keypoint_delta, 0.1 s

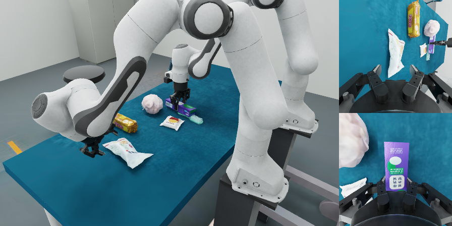R 56 679 1187, 0 100 0, 71 -1 70, 46. L -228 583 741, 35 78 51, 54 -62 57, 76. Camera 712, 0 52 85, 100 0 0

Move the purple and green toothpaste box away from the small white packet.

R502500499528499528471500472 L500500500500501500499500500
